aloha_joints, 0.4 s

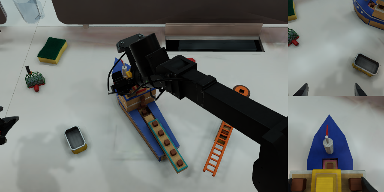R joints 37 120 103 -27 7 5, 468 33 143, 60 34 -72, 50 -87 0, 77. L joints 25 63 50 -38 40 40, 305 321 187, 67 -38 -64, -49 -87 0, 51. Camera -3 -8 719, 57 2 -82, 3 -100 0
[0.431, 1.096, 0.871, -0.667, 0.690, 0.706, 0.57, 0.651, 2.092, 1.795, -0.473, 0.124, 0.084, 0.87]

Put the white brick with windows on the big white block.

[0.431, 1.096, 0.871, -0.667, 0.690, 0.706, 0.59, 0.656, 2.085, 1.784, -0.456, 0.128, 0.074, 0.42]
